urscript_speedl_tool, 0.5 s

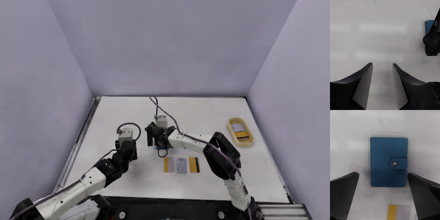R -31 810 481, -7 75 65, 100 2 8, 91. L -191 743 391, -7 52 85, 100 2 7, 41. Camera 857, -1 75 66, 100 1 0

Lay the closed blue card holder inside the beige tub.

speedl(in_tool([-0.002, 0.000, 0.001, 0.00, 0.00, 0.00]), a=5) # right
rq_move(0) # right
speedl(in_tool([0.000, 0.000, 0.000, 0.00, 0.00, 0.00]), a=5) # left
rq_move(138) # left
